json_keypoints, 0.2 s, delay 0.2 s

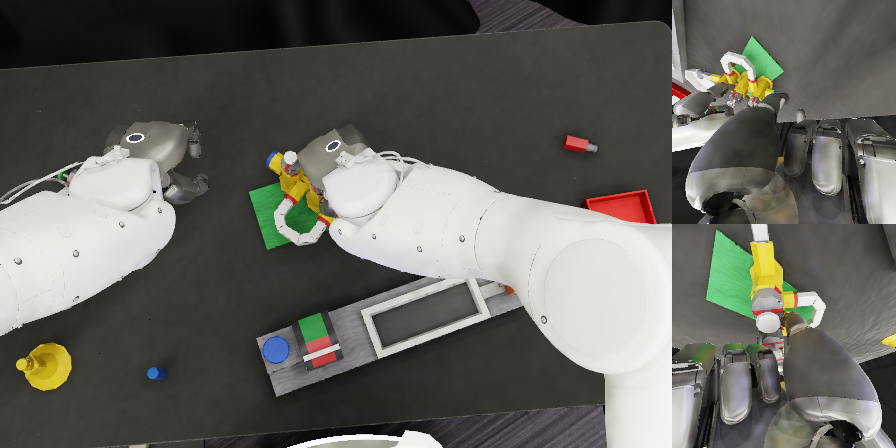R 523 -3 67, -1 0 -100, -100 -7 1, 30, tips -49 -79 199, -47 -118 198, -28 -76 99, -8 -78 92, 10 -84 81. L 548 165 130, 4 -17 -98, 97 23 0, 25, tips -43 83 198, -42 117 199, -19 77 101, 2 79 94, 19 86 84. Camera 241 7 956, 25 -2 -97, -10 -100 0
{"right": {"points": [523.8, -3.0, 187.4, 547.9, -1.1, 67.3, 498.3, -4.5, 67.5], "thumb": [-48.6, -79.2, 198.8], "index": [-47.2, -117.5, 197.7], "middle": [-27.8, -76.2, 99.2], "ring": [-7.8, -78.0, 92.4], "little": [10.2, -84.1, 81.3]}, "left": {"points": [543.7, 185.8, 248.2, 570.4, 170.6, 130.0, 526.4, 160.1, 130.1], "thumb": [-42.7, 82.8, 198.1], "index": [-41.7, 117.2, 198.9], "middle": [-18.6, 77.5, 101.1], "ring": [1.5, 79.4, 94.4], "little": [19.5, 85.8, 83.6]}}

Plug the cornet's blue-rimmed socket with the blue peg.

{"right": {"points": [523.1, -1.7, 190.1, 532.8, 1.1, 70.1, 513.4, -3.9, 70.1]}, "left": {"points": [543.9, 185.8, 248.2, 570.3, 170.5, 130.0, 526.6, 160.2, 130.1]}}
